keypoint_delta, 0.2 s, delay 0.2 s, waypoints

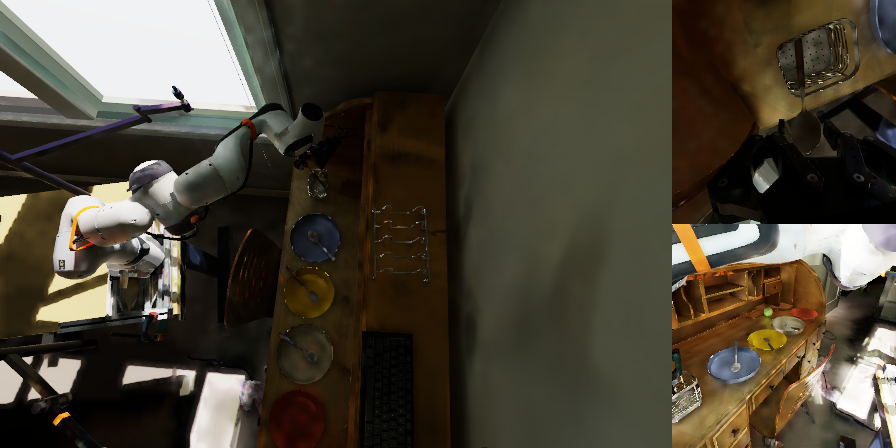R -131 1122 588, -15 99 3, -51 -5 -86, 50. Camera 1270, 0 96 28, 100 0 0

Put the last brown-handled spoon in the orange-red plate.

R498502500481498463523502533
